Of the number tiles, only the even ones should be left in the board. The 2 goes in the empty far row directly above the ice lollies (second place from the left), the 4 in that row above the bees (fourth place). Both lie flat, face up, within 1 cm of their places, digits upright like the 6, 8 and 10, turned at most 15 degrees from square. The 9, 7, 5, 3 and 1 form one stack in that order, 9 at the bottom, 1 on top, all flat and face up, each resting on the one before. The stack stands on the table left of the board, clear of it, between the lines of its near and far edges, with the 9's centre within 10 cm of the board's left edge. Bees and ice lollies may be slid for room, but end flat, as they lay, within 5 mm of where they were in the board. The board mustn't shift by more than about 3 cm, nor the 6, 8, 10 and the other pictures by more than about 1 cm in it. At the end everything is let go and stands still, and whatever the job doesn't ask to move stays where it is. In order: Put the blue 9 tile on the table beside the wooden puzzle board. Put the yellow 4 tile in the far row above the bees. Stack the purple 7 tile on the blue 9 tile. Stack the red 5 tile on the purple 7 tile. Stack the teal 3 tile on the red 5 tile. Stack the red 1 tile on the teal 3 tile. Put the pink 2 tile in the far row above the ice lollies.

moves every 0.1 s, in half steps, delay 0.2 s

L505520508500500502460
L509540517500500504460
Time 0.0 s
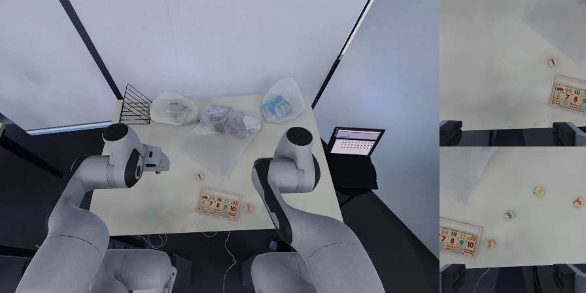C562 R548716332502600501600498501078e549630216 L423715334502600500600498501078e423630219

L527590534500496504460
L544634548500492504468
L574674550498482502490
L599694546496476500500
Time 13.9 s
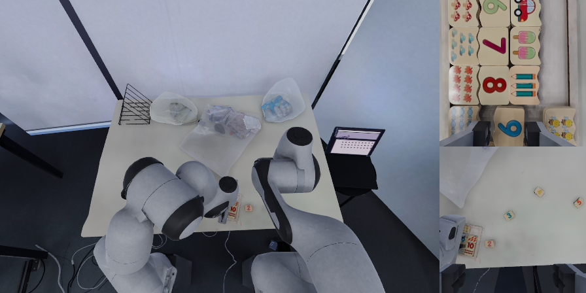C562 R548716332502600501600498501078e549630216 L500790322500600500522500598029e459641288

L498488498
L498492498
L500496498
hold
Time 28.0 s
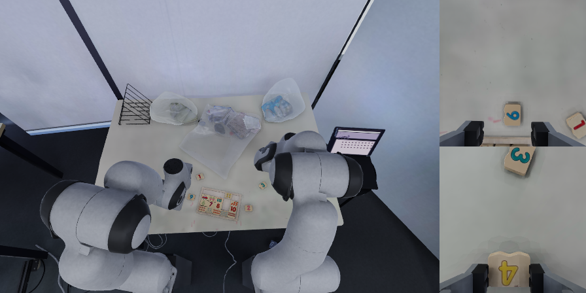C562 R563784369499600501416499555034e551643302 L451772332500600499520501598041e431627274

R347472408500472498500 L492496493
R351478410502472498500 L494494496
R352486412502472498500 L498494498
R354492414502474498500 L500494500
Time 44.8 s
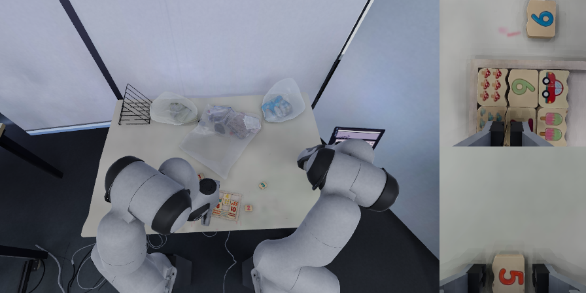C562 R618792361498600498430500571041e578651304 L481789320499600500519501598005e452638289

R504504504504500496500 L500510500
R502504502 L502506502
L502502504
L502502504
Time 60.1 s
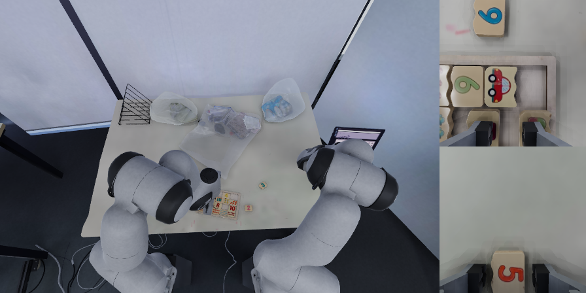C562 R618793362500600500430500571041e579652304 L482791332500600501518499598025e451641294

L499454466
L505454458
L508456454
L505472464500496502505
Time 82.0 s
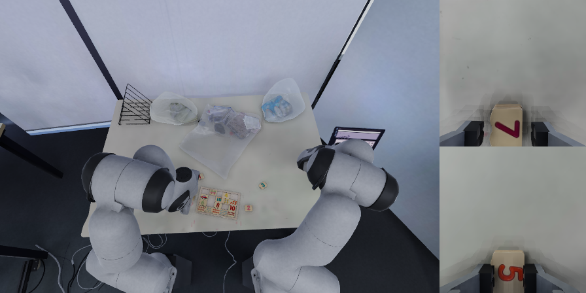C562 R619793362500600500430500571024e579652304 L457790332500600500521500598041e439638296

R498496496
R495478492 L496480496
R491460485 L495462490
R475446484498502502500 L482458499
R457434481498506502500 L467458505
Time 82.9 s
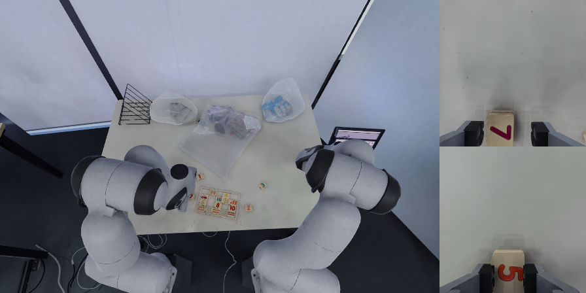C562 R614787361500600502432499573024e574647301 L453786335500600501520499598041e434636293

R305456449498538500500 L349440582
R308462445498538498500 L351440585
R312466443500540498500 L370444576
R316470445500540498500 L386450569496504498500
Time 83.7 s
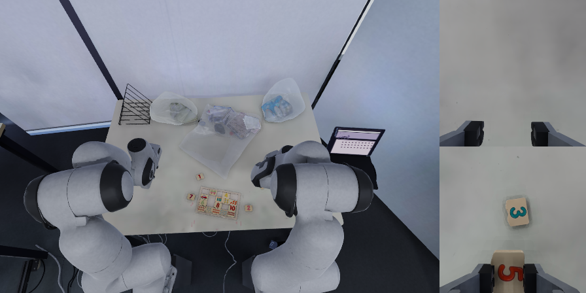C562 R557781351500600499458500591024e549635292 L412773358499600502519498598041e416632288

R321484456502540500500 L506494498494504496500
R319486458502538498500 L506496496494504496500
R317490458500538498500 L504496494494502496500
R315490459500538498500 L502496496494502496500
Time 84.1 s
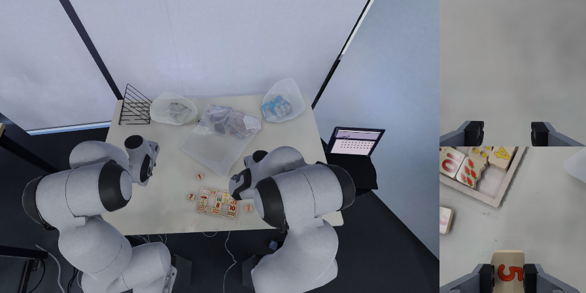C562 R528780345499600500476500597024e538633287 L410772360499600502520498598041e416632288

R316492466500540498500 L502496498
R316494471500540498500 L500496498
R318498474496540498500 L500496498
R317502476496540496500 L500496498
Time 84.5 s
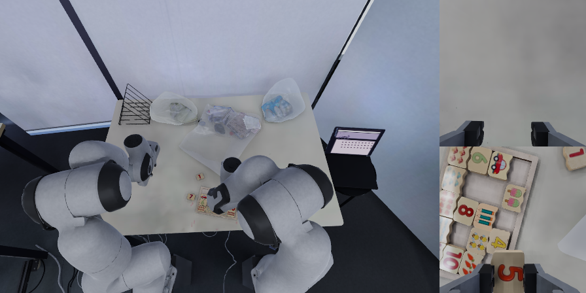C562 R500778338498600501494498600024e527633283 L411772359500600500521500598041e415632287

R333502481494536494500
R347502484496534494500
R388504493496526494500
R422504500496522494500e463520505
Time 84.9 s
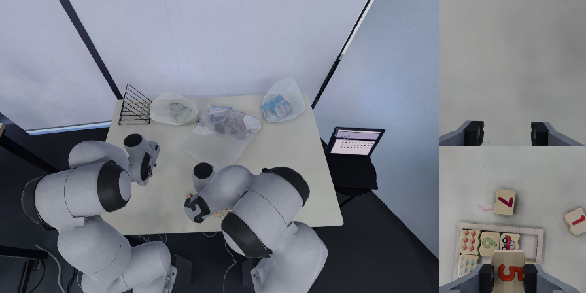C562 R472777332497600501511499599024e518636280 L411772359501600499521500598041e415632287

R461516507496514494500e475520514
R485526511496510494500
R495528510497506492500
R497528508498504494500
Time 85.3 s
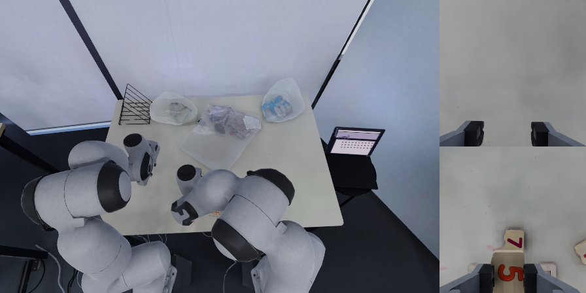C562 R460778330497600501519499598024e512638279 L411771359501600500521500598041e415632287

R494518506498504494500
R494510506
R492504505
R492500505
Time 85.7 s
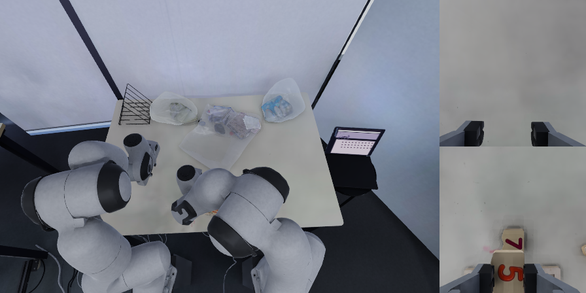C562 R461781331499600500520500598024e510640281 L411771359501600500521500598041e415632287

R494500506
R494500506
R496502504
hold
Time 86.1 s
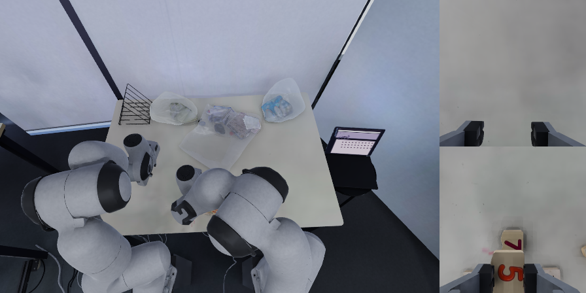C562 R460781331499600500521500598024e509641281 L411771359501600499521500598041e415632287

hold
hold
hold
R496508502500498500500
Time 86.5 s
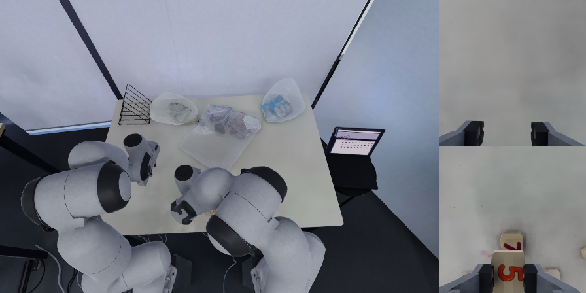C562 R459782331500600500522500598024e509641282 L411771359501600499521500598041e415632287

R490518505500494500500
R488530505
R488538505
R490538503
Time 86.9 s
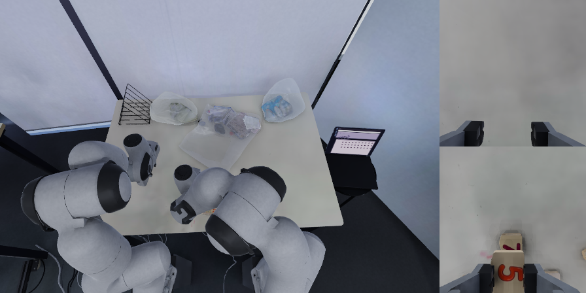C562 R459782331501600500521500598024e508642282 L411771359501600499521500598041e415632287

R494534504
R494524506
R496514506504498504500
R496508504504498506500
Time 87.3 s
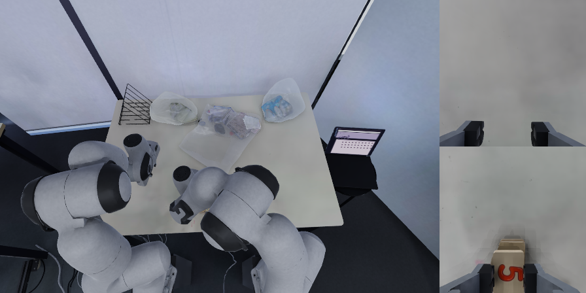C562 R458787331503600499521501598024e505645284 L411771359501600499521500598041e415632287

R496502504504498506500
R496500502504498506500
R496500502504496504500
R496500502502496504500
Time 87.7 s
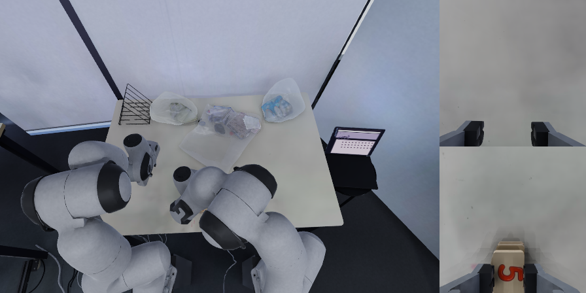C562 R458789332502600499521501598024e505646285 L411771359501600499521500598041e415632287

hold
hold
hold
hold
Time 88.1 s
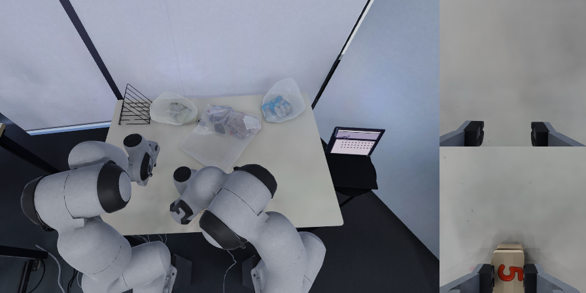C562 R457789332501600500520500598024e505646285 L411771359501600499521500598041e415632287

hold
hold
hold
hold
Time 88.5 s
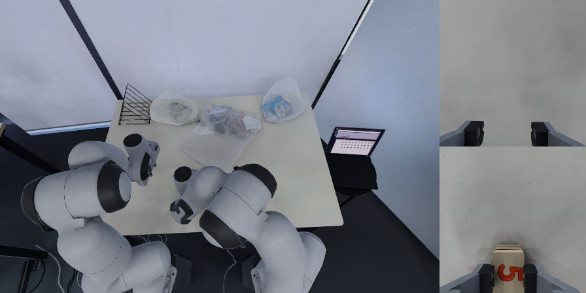C562 R457789332500600500519500598024e505646286 L411771359501600499521500598041e415632287

R502500498500502500518
R502500498500500500518
R502498498500500500512
hold
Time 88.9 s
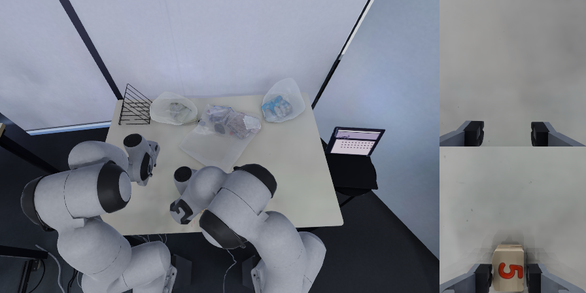C562 R457789332500600500519500598037e505646286 L411771359501600499521500598041e415632287

hold
hold
hold
hold
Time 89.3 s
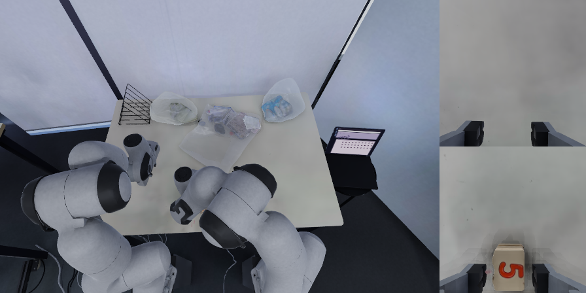C562 R458789332500600500519500598041e505646286 L411771359501600500521500598041e415632287

R502480496
R507462492
R524452496500496500500
R542446499500492500500
R588448507500480498500
R627454516498470498500
R667462523498460496500
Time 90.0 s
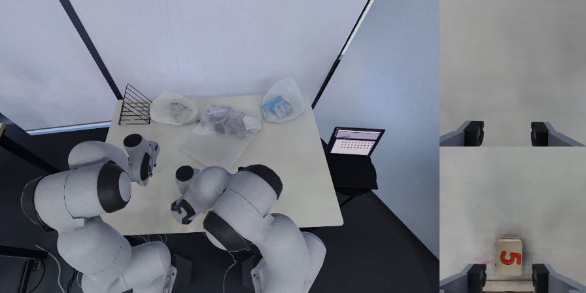C562 R460784332499600500517500599041e509643284 L411771359501600500521500598041e415632287

R688468527500454498500
R697474525502450498500
R697478523502448500500
R693484521502448500500
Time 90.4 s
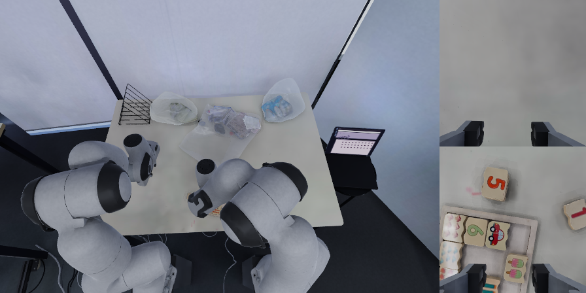C562 R483781337500600499498501600041e520637285 L411771359501600500521500598041e415632287

R689488521500448500500
R685494523500446500500
R683500524500446500500
R667506525502450500500
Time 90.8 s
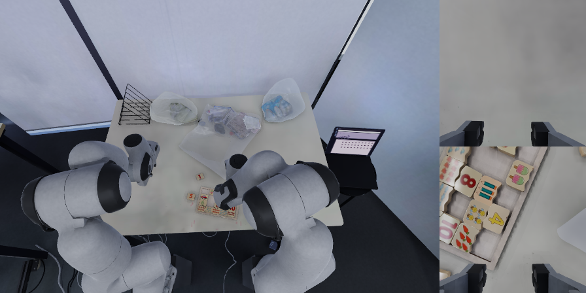C562 R514780342500600499473501596041e534634287 L411771359501600500521500598041e415632287

R651512524502454500500
R607520518500466500500
R569528513500474500500
R529538510500484500500
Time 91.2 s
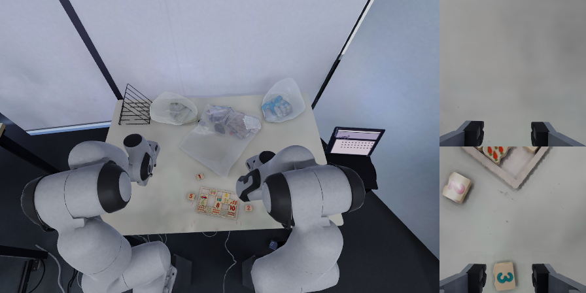C562 R541780346500600500452500588041e545633289 L411771359501600500521500598041e415632287

R505544510498488500500
R495542512498494500500
R495538514
R497528516
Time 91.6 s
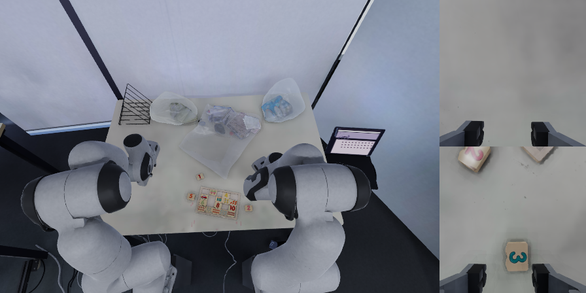C562 R548783345500600500445499584041e549635292 L411771359501600500521500598041e415632287

R499520516
R499514516
R499510516
R499510514
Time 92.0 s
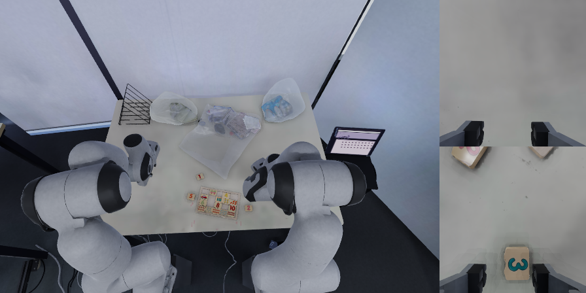C562 R547786345499600500445500583041e549637295 L411771359501600500521500598041e415632287

R499510512
R500508506
R502506504
hold
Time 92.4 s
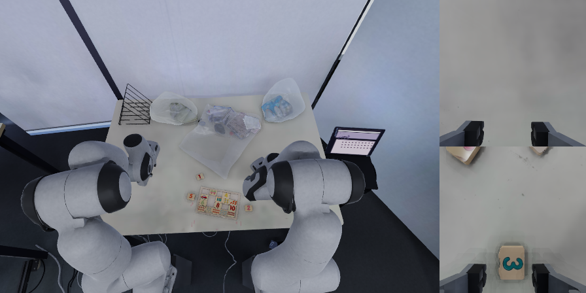C562 R547787347500600500443500582041e549638297 L411771359501600500521500598041e415632287

hold
R502496498
R500496498
R500496498
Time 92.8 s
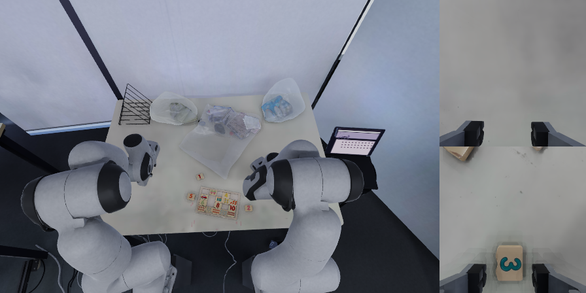C562 R547788347500600500444500583041e549639298 L411771359501600500521500598041e415632287

R500496498
R500496498
R500496498
R500496498
R500504498
R500512498
R500520498
R500528498
R500528500
R500526504
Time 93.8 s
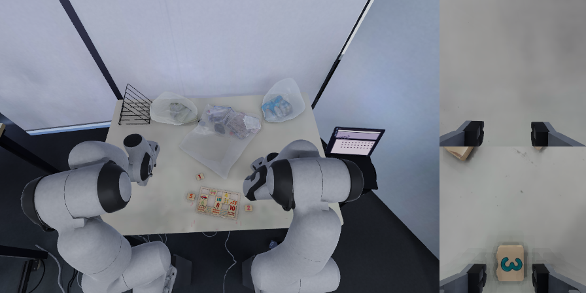C562 R547788347500600499444500583041e549639298 L411771359501600500521500598041e415632287

R498522506
R497516508
R498514506
R498512506
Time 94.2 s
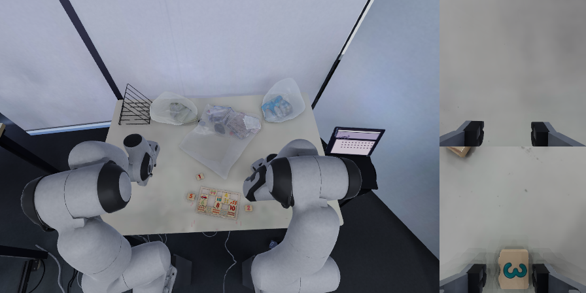C562 R547791346500600499444501583041e549640300 L411771359501600500521500598041e415632287

R498510506
R498510504
R498508504
R498504502
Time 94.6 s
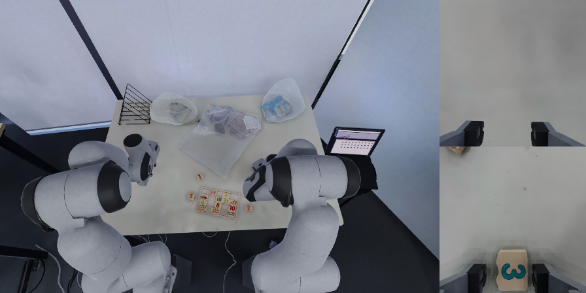C562 R547791347500600499444500583041e549641301 L411771359501600500521500598041e415632287

hold
hold
hold
hold
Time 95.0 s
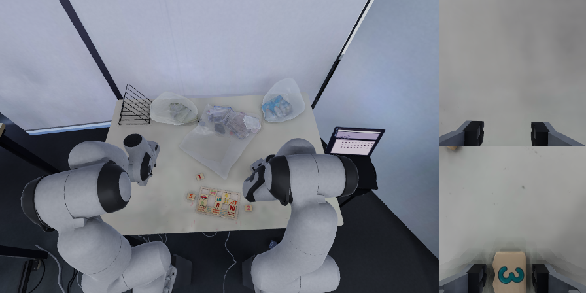C562 R547792347500600500444500583041e549642302 L411771359501600500521500598041e415632287

hold
R500498500500500500480
R500498500500500500480
R500498500500500500492
hold
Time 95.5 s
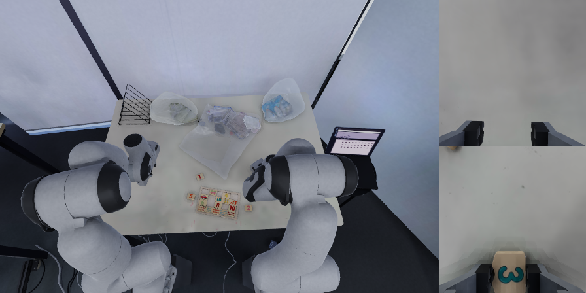C562 R547792347500600500444500583026e549642302 L411771359501600500521500598041e415632287

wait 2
R500480494
R501462488
R483444485500506500500
R466428479498510500500
R420426470498520500500
